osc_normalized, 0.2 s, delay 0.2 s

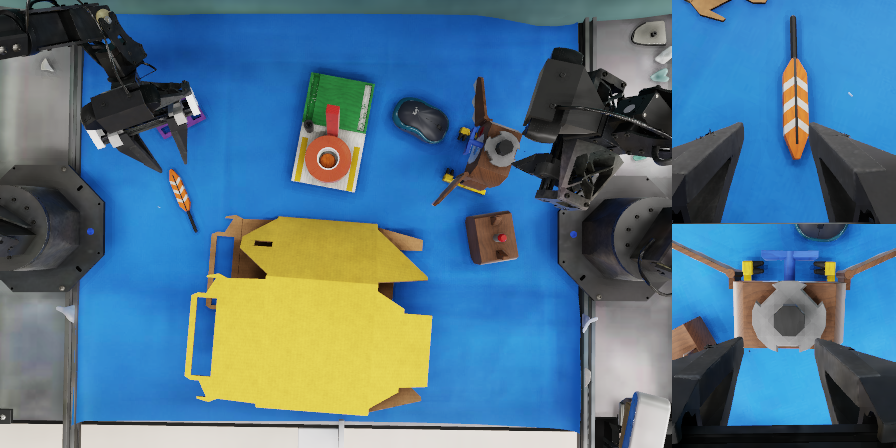R 116 -257 175, 8 29 -95, 95 -30 -2, 39. L 114 259 60, -70 -21 -68, -39 91 12, 35. Camera 3 -3 722, 2 0 -100, 2 -100 0

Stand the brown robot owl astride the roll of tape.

[-0.004, 0.000, 0.004, 0.000, 0.000, 0.000, -0.22, -0.031, 0.002, -0.030, -0.032, 0.006, -0.002, -0.11]
